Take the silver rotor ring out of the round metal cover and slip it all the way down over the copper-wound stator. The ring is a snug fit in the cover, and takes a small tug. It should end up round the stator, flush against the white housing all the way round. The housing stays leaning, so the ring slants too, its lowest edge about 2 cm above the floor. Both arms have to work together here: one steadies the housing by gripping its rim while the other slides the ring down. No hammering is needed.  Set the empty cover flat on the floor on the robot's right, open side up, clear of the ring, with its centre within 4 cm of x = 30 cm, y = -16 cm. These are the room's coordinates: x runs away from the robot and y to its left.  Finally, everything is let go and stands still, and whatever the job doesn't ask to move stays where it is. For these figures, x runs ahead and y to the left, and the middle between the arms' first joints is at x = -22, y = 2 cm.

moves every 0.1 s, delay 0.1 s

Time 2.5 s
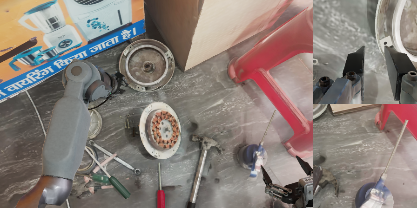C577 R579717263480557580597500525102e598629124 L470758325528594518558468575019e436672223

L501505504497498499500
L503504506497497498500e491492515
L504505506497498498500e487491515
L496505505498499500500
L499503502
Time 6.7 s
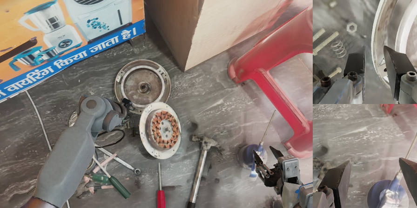C577 R570722271485572567598500521042e601640136 L475771306527594520539471587018e423674211

R469504527490500498489e526519560 L495484500502504503500
R470505528490501498500e555496585 L497489503502506504500
R475508524489499496500 L495492504502507505500
R475510523490499496500 L493493507503509506500
R474510525491500496500e513498583 L493495507504510507500
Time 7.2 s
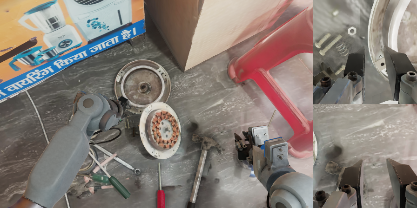C577 R555726282488585552598502519024e614647169 L472765307522595521547471583018e417672212

R475510525491500496500e503498578 L494496508504510507500
R477510526493500497500 L494497507503510507500
R476510527495500498500 L494497508503510507500
R475513524495501498500e482506550 L493498507503510507500
R477513525497501498500 L492499507503509507500
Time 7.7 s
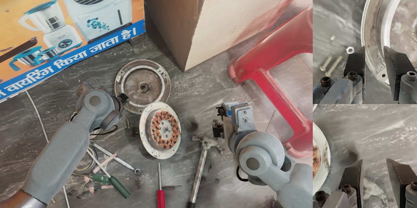C577 R541732294492592539599501517024e613649202 L469764311514596523565473571018e415670217

R477514525 L492499507504509507500
R477516522498500499500 L493498507504509507500
R478517522500501499500e481501533 L493498507503510507500
R478516523502501499500e483498532 L495497508503510507500
R479517521503500499500 L493498508503509507500
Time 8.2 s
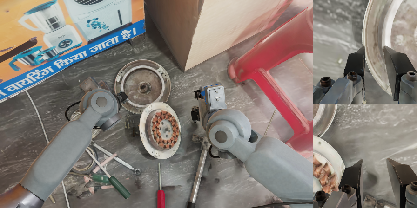C577 R529739305493592538599500516024e602653219 L465763315507596527579478557018e413668220

R477518522504500500500 L493499507503510506500
R478519521504500501500e481501521 L492498507503510507500
R478519521505500501500e481498523 L491498507503509507500
R479518523505500500500 L494498507503509507500
R477519521505500500500 L492498507504509507500
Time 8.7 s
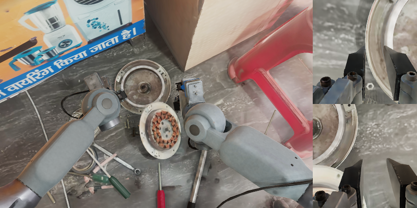C577 R516747317492589545599501516024e592654229 L461762318500595532590486541018e411665223

R478519521505500500500 L494498507504510507500
R481519519504500500500 L494499506503509506500
R483516518504500500500e477502513 L496498507502508505500
R487513516503501500500e480500511 L495498505502507505500
R490510513503500500500 L495499504502505504500
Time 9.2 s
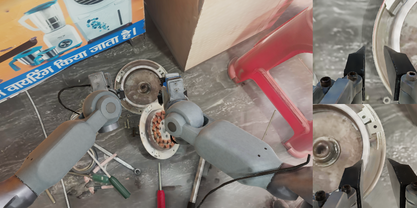C577 R505756326491585552599501516024e579657235 L458761322496592538596494526018e408663225

R492508510 L497499502501504503500
R496506506 L499499502501503502500
R496503506502500500500 L499499503
R496503507 L499499502501502501500
R495505504 L498499502501502502500
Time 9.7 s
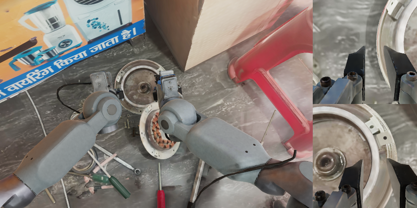C577 R502759330491583555599500516024e573658237 L457761323494592540598497520018e407662227

R495504505501500500500 L498499501501502502500
R496503506 L499499502501502501500e495494506
R495503505 L499499502501502501500e494493507
R497502504501500500500 L499498503
R498500503
